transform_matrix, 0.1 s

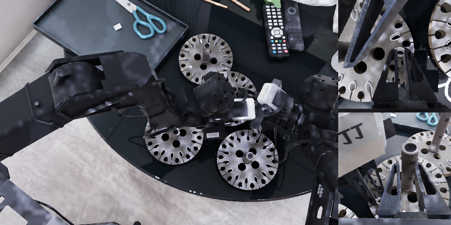R 477 32 85, -7 97 -25, 97 12 21, 17. L 443 17 36, 54 -39 -75, -76 -61 -23, 8. Camera 142 -25 777, 29 21 -93, 58 -82 0
right matrix: -0.230 0.971 -0.067 0.477 0.230 0.121 0.966 0.032 0.946 0.207 -0.251 0.085; gripper: 0.017
left matrix: 0.363 -0.761 0.538 0.443 -0.692 -0.606 -0.391 0.017 0.624 -0.231 -0.747 0.036; gripper: 0.008

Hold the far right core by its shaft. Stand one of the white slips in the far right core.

right matrix: -0.231 0.971 -0.065 0.477 0.232 0.120 0.965 0.031 0.945 0.207 -0.253 0.085; gripper: 0.006
left matrix: 0.370 -0.759 0.535 0.443 -0.694 -0.609 -0.384 0.016 0.617 -0.229 -0.753 0.034; gripper: 0.002
